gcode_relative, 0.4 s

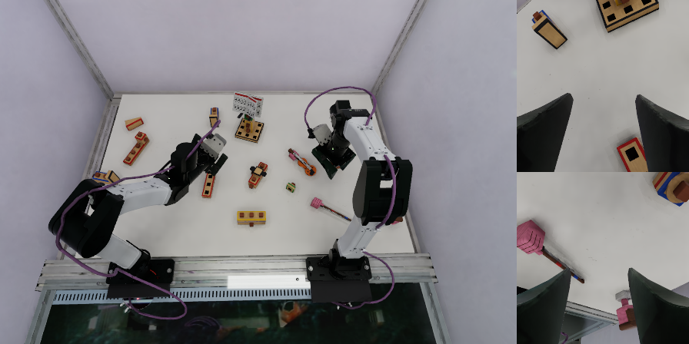R 304 -320 105, 4 3 -100, 60 -80 0, 53. L 373 91 115, 83 -44 -33, -54 -77 -34, 58. Camera -154 -36 928, 48 -3 -88, -2 -100 2

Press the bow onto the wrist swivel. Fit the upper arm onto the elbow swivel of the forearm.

T1 G91 G1 X-39.2 Y20.7 Z-3.3 A0.7 B-0.1 C9.3 S53.5
T2 G91 G1 X-21.3 Y3.8 Z-12.1 A-3.5 B4.8 C6.8 S57.8
